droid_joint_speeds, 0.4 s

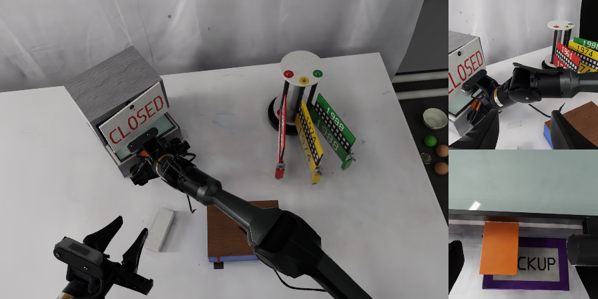R joints 48 154 -135 -15 36 23, 486 160 43, 58 36 -73, 53 -85 0, 95. L joints -29 35 -31 -2 18 2, 212 161 300, 82 -49 -29, -52 -86 -3, 43. Camera 3 7 944, 47 -3 -88, -11 -99 -2

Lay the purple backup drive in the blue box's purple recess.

[0.00, 0.01, -0.02, 0.00, 0.00, 0.00, 0.73, 0.00, 0.00, 0.00, 0.00, 0.00, 0.00, 0.56]
